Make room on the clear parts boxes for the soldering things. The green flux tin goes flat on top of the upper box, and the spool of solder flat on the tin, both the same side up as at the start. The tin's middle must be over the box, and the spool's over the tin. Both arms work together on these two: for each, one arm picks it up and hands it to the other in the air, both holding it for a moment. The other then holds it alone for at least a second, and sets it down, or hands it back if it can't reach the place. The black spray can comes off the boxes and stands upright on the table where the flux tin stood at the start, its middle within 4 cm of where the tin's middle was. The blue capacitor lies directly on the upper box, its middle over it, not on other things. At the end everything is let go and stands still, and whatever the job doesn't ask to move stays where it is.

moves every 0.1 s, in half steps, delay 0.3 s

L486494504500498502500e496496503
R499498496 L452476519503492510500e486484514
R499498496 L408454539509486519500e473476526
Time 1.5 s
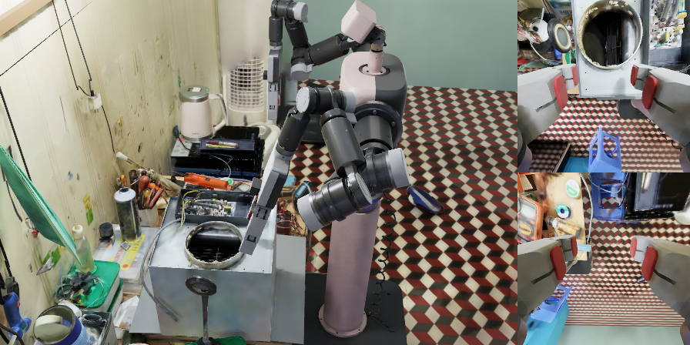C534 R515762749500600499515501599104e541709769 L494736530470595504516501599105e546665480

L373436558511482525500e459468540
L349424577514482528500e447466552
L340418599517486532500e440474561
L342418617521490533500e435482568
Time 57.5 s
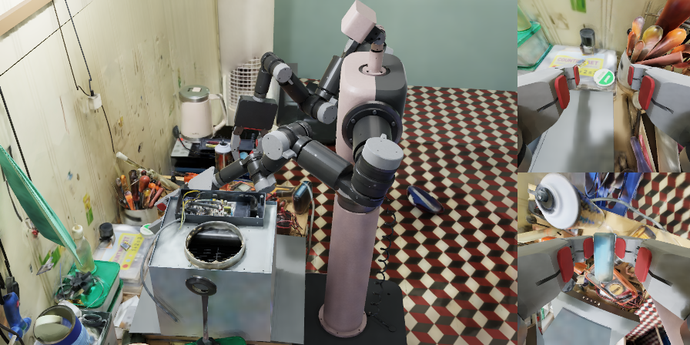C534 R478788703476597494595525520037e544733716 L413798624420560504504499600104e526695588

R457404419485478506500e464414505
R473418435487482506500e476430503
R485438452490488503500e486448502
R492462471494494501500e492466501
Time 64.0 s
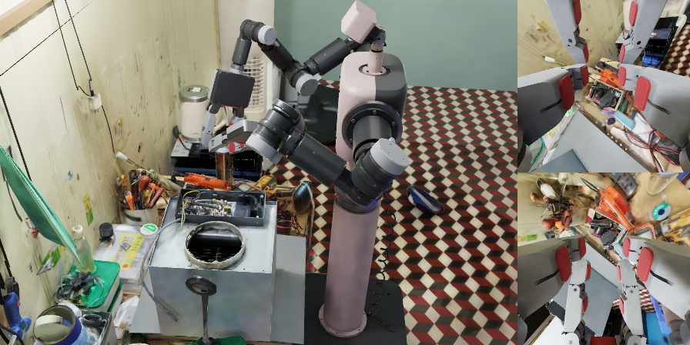C534 R461757677473591470584538539096e530705719 L467755668445563555583538540065e514664558

R501484510
R503488508
R501488506e495490521
R501488506e495488525
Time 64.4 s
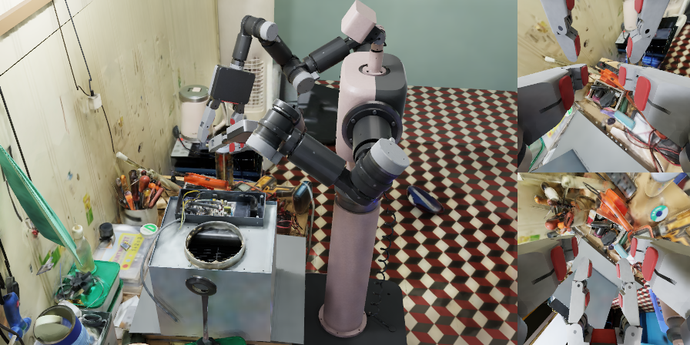C534 R462754679473592471584537539106e529703723 L467755668445563555583538540066e514664558

R503490508
R503490506
R501492504
R501492504
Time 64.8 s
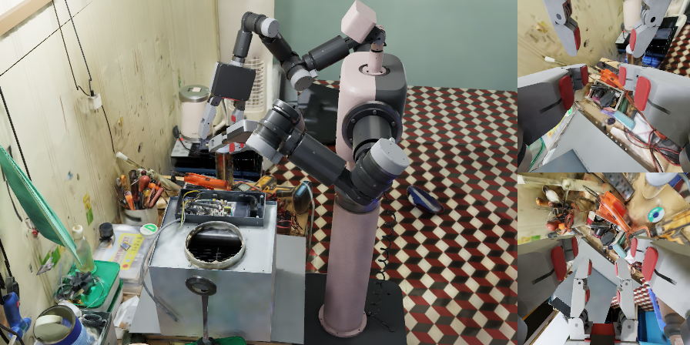C534 R463752680473592470584537539106e528701726 L467755668445563555583538540066e514664558

R501492504e497492519
R500494502e497490521
R501496506
R501494504
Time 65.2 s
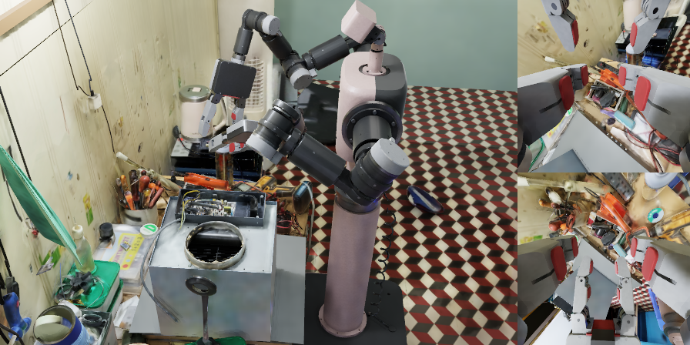C534 R463750681473592470584537539106e528700727 L467755668445563555583538540066e514664558

R500494502
R500496502
R500496502
R500496502
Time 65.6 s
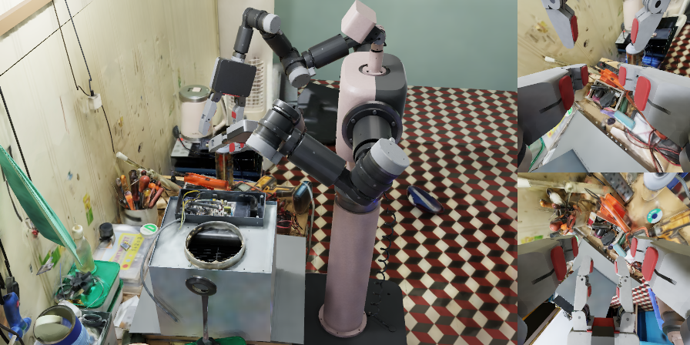C534 R463749681473592470584538539106e528699729 L467755668445563555583538540066e514664558

R502496502
R501496504e498494514
R500494502e498492514
R501494504
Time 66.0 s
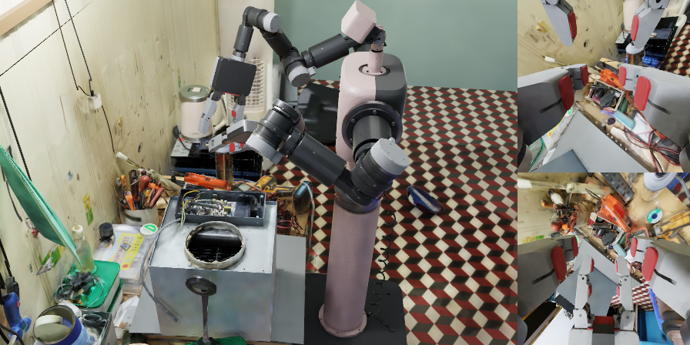C534 R463748682473592471584537539106e528698730 L467755668445563555583538540066e514664558

R501496504
R500496502
hold
hold
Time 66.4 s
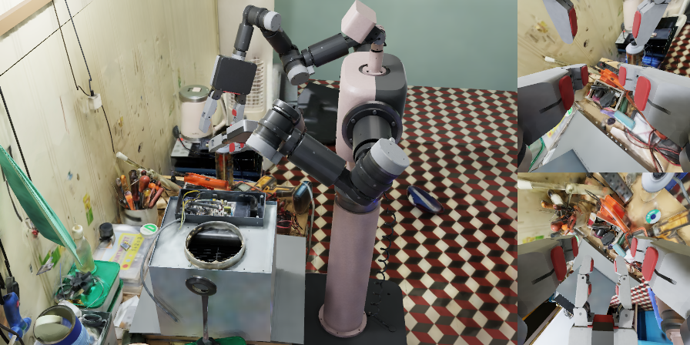C534 R463747683473592470584537539106e528697731 L467755668445563555583538540066e514664558

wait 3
L502502500e503498506
L506512499501496496500e505498507
L512522496503492490500e506500511
L517532494504488487500e506500515
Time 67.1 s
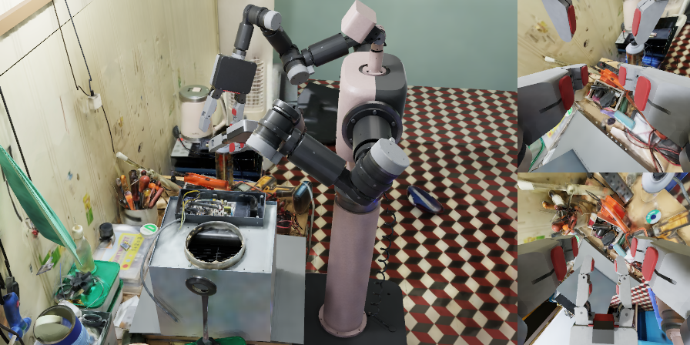C534 R463747683473592470584538539106e528697731 L468756668445563555584537541066e514664558

L521540491506484483500e509498519
L527548488505482481500e511498521
L526552484505480479500e513498524
L528556480507478477500e513498524
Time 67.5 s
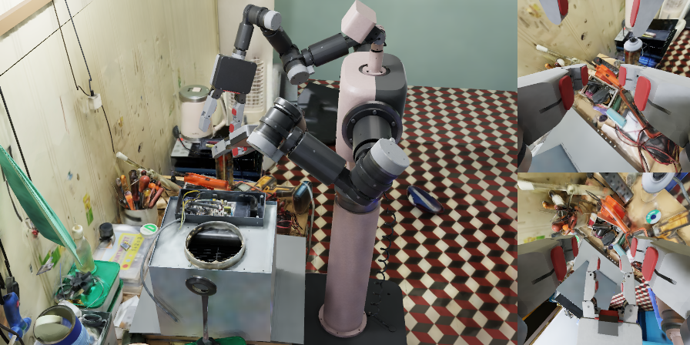C534 R463747683473592470584538539106e528697731 L471762667447567553583527549066e515664561

L525558474507474477500e516498526
L524562470505472477500e516500530
L522560469505470479500e516502530
L521558465507468479500e518502528
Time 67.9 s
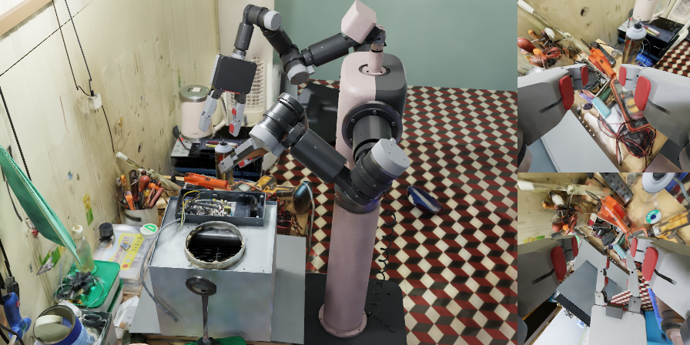C534 R463747683473592470584538539106e528697731 L477775663451573547575509565066e518663566

L519554461505468479500e518502526
L515550460504468483500e518502526
L513546462506468485500e518504526
L509542462504470485500e515504522
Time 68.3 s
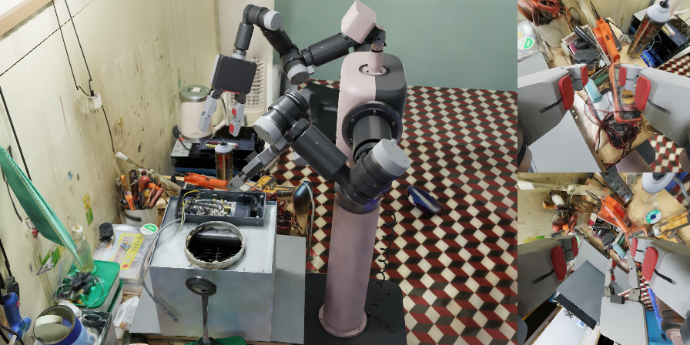C534 R463747683473592470584538539106e528697731 L482787655453579539557494582066e522664572

L505536465503472490500e515504520
L506530471505476491500e513504518
L505524475503482494500e510500513
L499516480501486496500e507502509
